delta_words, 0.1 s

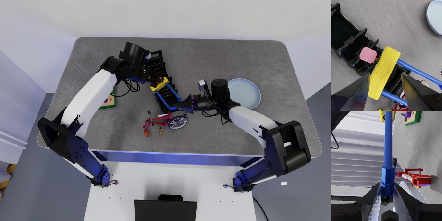R 42 662 365, -98 19 1, 19 97 14, 12. L -48 612 462, 49 78 39, 83 -27 -49, 39. Camera 852, -1 89 46, 100 1 0

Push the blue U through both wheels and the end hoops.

R right 2 tipaway 4 tipright 3 close 12 L right 1 up 2 away 2 tipnear 9 ccw 16 tipright 2 open 1
